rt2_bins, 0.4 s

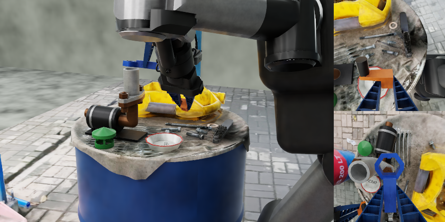R 464 -63 220, 12 19 -97, 35 -93 -14, 22. L 296 17 125, 10 -58 -81, -100 -5 -9, 20. Camera -121 973 430, 42 -86 -29, -90 -44 0

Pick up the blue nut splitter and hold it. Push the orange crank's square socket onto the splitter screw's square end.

0 101 195 155 118 128 129 255 137 138 143 96 53 84 255
